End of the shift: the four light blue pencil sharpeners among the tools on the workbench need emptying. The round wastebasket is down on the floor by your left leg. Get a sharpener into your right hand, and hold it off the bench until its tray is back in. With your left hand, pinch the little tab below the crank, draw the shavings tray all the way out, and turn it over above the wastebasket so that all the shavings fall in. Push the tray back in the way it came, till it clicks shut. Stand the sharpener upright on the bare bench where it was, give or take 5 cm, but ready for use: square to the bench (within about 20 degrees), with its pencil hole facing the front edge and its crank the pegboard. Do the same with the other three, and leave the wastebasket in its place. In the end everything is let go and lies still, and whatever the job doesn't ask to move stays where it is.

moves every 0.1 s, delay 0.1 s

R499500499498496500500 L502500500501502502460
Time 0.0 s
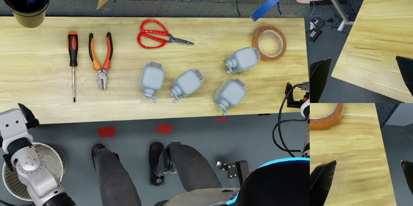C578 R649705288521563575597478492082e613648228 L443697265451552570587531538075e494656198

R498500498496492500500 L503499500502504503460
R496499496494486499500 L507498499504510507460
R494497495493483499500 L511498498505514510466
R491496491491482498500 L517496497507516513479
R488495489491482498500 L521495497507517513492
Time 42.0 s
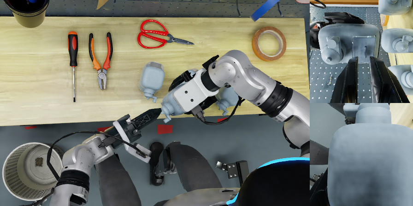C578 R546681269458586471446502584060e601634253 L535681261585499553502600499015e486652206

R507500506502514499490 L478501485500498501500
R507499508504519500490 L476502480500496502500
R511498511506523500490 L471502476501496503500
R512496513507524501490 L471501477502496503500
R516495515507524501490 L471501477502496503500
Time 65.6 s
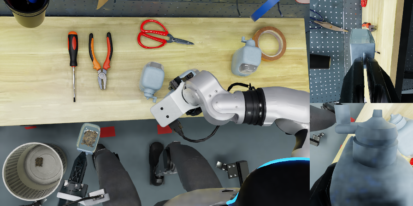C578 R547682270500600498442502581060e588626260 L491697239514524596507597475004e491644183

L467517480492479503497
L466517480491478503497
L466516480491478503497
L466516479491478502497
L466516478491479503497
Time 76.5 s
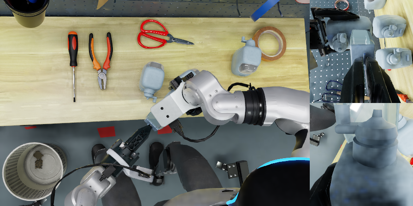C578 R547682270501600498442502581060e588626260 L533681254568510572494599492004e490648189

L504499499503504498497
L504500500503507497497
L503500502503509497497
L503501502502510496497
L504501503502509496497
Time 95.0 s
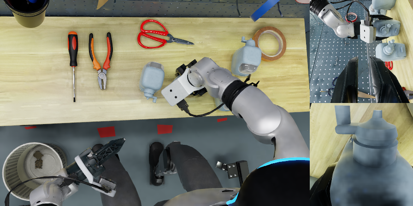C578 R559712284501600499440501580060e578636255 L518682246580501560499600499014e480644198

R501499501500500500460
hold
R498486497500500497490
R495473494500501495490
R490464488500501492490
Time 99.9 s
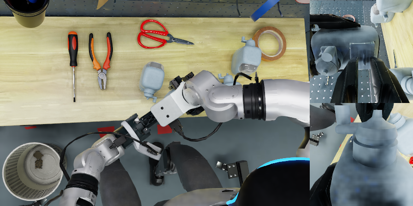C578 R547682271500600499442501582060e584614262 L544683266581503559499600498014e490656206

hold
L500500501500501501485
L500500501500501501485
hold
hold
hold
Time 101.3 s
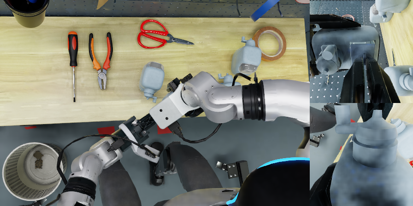C578 R546682269499600497440502580060e584614262 L541682264580505560497600496003e489654204

R505501504 L482498490
L478499487
L475500484501500498497
L470500481
L468499478
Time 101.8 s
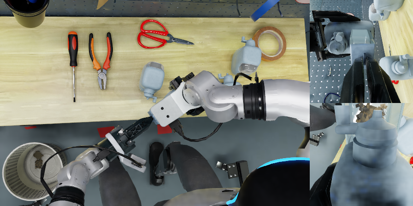C578 R547682271500600499442501582060e584614262 L530682257580503560499600496004e484649200

L465499476501498500497
L465499476500495501497
L472500482500495501497
L474504487498490502497
L474510488496484502497
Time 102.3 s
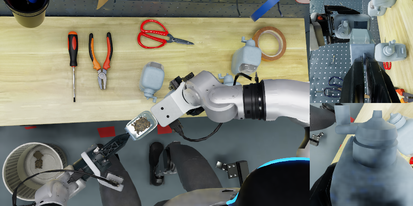C578 R547682270500600499442501582060e584614262 L518683248574505567499600493004e482644194

L470514487495480502497
L468514488495478502497
L467514487495478503497
L467514486494478503497
L468515486494479502497
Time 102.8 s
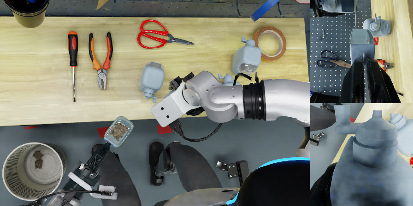C578 R547682270500600499442501582060e584614262 L506689244550513586501599484004e486643188

L467516485493479502497
L467516483493479503497
L467516482493478503497
L467516481492478503497
L467516480492478503497
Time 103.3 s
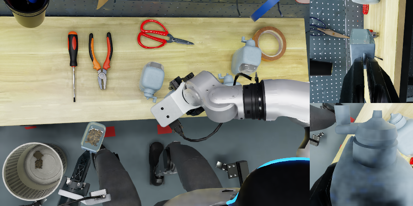C578 R547682270500600499442501582060e584614262 L495695240523521595505597477004e490643184

L467516480492479503497
L467517479492479503497
L467517478491478503497
L467517478491478503497
L467516478492478503497
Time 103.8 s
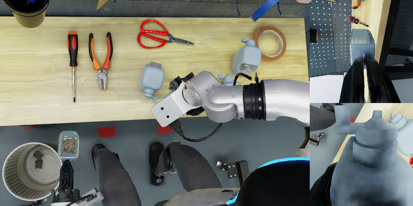C578 R547682270500600499442501582060e584614262 L481703234489532594513594469004e494646182

L466516477491479503497
L469514478492480503497
L472512479492482503497
L477510481493485502497
L484506485495491502497
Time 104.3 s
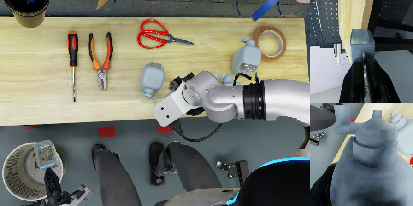C578 R547682270500600499442501582060e584614262 L470709229466539585520592465004e497648182

L487505487496493502497
L488505487496493502497
L488505486496492502497
L488505486496493502497
L489504487496494502497
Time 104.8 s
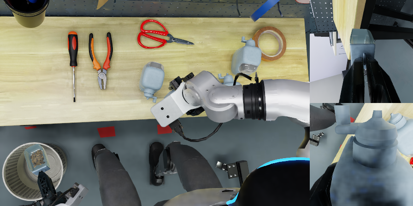C578 R547682270500600499442501582060e584614262 L466710228459541581522591465004e498649183

L489504487496494502497
L489504487496493502497
L492503488496495502497
L494502489508487483497
L496500490520479465497
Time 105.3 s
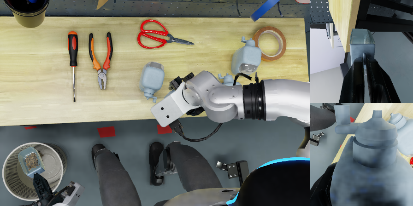C578 R547682270500600499442501582060e584614262 L464712227453543577529590467004e498651185

L497499490529473452497
L496497490531471450497
L495496488531470449497
L494494485530469450497
L492492484532468453497
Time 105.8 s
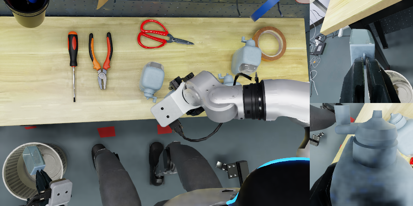C578 R547682270500600499442501582060e584614262 L465714228459548578590538524003e500656192

L487491484532467454497
L489492490533468451497
L490493498533470450497
L496497498533471448497e503490484
L499499496532471447497e498492488
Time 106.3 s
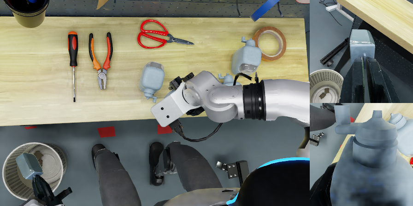C578 R547682270500600499442501582060e584614262 L460712224455543578557446562004e510656186

L501501496532471446497
L502500497533471447497
L499500493520481465497
L499500493509491484497
L499501492500497496497
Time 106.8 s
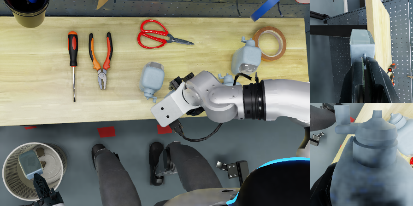C578 R547682270500600499442501582060e584614262 L461712225456541580500411546004e509654185

L499502492
L499501492
L498502491
L499501493
L499501495
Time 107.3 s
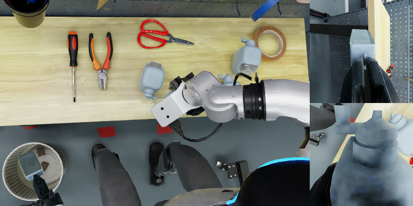C578 R547682270500600499442501582060e584614262 L461713224455542579499411546004e509654184

L499500497
hold
hold
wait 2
L500500500489510518497
L500500500477520536497
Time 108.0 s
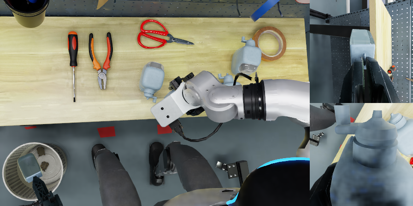C578 R547682270500600499442501582060e584614262 L460712222454543578510416553004e509654185

L502500501469529549497
L502499503467531552497
L503499503467531553497
L504500504467531552497
L505500503466531552497
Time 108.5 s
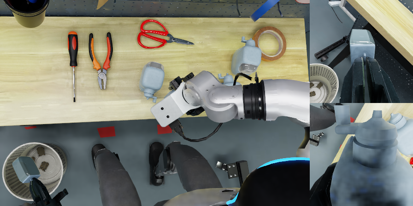C578 R547682270500600499442501582060e584614262 L459711223453545576575474561003e508655187

L505500503466532552497
L508500504467533551497
L512501503468533549497
L519504503468534546497
L518506502467534547497
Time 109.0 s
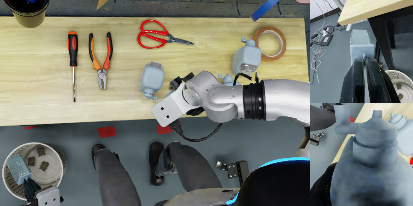C578 R547682270500600499442501582060e584614262 L459711223450545574576563513004e499654190

L511503506467533550497
L506501510468533551497
L515494513482528535497
L526488516495525517497
L534485519503524503497
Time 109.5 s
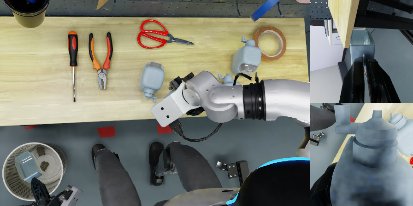C578 R547682270500600499442501582060e584614262 L467709226459542581520591463004e498647181

L536484520505524500497
L537484519506523499497
L539484518506523498497
L538484518505523498497
L538484517505523498497
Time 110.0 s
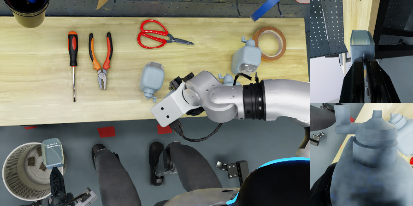C578 R547682270500600499442501582060e584614262 L480702233486535592509594466004e496644178

L539484517505523498497
L539484516505523498497
L539484515505523498497
L538484515505523498497
L538484514505523498497
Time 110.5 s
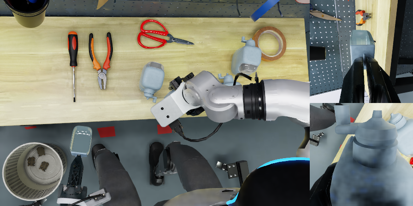C578 R547682270500600499442501582060e584614262 L496693240521527594499596473004e492640179

L538484514505523498497
L539484515505523498497
L538483515505522499497
L538483514505522499497
L538483514505523499497
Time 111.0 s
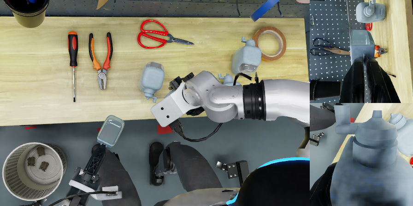C578 R547682270500600499442501582060e584614262 L510686246547520586493598481004e487639183

L537484513504523498497
L534485511504521498497
L525489507502515498497
L521495507501508499497
L519499508500503499497
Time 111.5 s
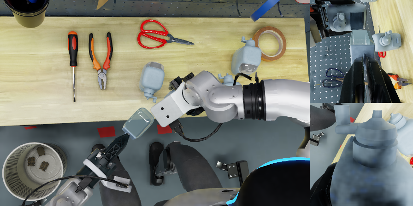C578 R547682270500600499442501582060e584614262 L522681250568515572491599488004e484641188

L518499509
L515499508
L511499506
L510498505
L510498504
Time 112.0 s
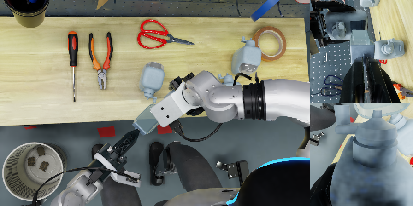C578 R547682270500600499442501582060e584614262 L527681253568516571490599488004e485643189

L511498505
L511498505
L511498504
L509498503
L507498502
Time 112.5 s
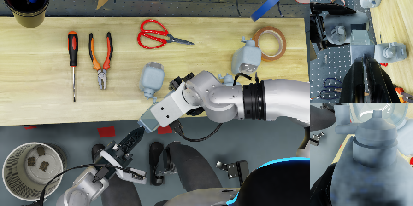C578 R547682270500600499442501582060e584614262 L530681254568515572491599487004e486645189

L505498502
L504498501
L504498501
L504498501
L503498501
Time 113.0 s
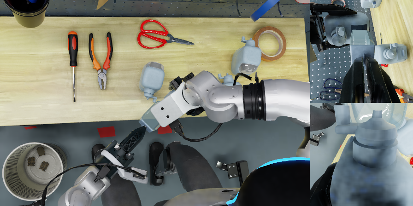C578 R547682270500600499442501582060e584614262 L530681254568515571491599488004e486645189

L502499501
hold
hold
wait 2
L502499500498500502497
L505497500496499504497
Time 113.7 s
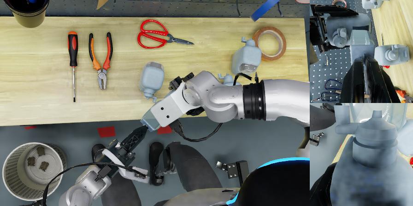C578 R547682270500600499442501582060e584614262 L531681254569516571490599488004e486645189

L505496502497499502497
L503495505
L502498505502499498497
L503499504503499497497
L504501501503499497497
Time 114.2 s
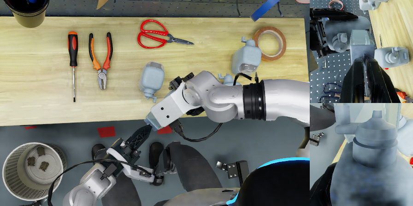C578 R547682270500600499442501582060e584614262 L533680255568517571489598487004e487645189

L505500498502500498497
L505500497502501498497
L505500496502502498497
L504500498502504497497
L502501500502506497497
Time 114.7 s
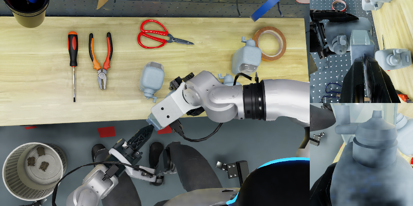C578 R548682270501600498442502582060e584614262 L534681255568514572491599490004e488647190

L502502502502508496497
L502502503502509496497
L502503503501509496497
L503503503501508496497
L503502502501506497497
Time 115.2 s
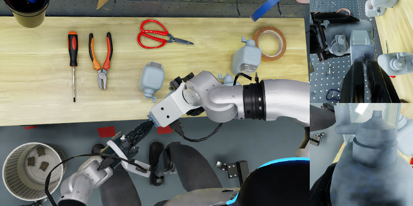C578 R547682270501600499442502582060e584614262 L535682257577508564494600495004e486649196

L503502502500505497497
L503502503500505498497
L504502504500505498497
L503502503500504498497
L503502503
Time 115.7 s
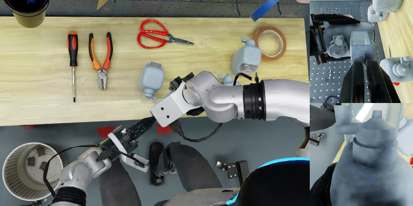C578 R547682270500600499442501582060e584614262 L536682259581505559496600497004e486651201

L504501504
L505501504
L506501505500501499497
L506501505
L505501505499501500497
